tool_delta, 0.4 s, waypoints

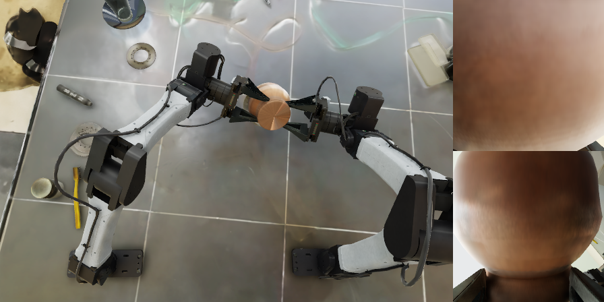R 180 630 246, -96 14 25, -6 76 -65, 60. L 103 618 256, 92 8 -37, 31 -74 60, 61. Camera 772, 3 97 22, 100 -3 0

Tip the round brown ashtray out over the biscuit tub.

R477485517496484508499 L487510528504494492499
